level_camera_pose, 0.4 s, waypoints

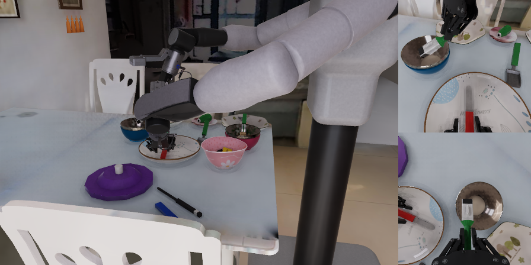R -164 311 1057, -39 91 -12, -45 -7 89, 12. L -118 401 905, -4 69 72, 100 -1 7, 30. Camera 431, 0 36 93, 100 0 0
R459578514461591488455493589012 L470600476496569572600499507030

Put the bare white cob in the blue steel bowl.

R450588519470595492468498595000 L471600476498569572600498506031
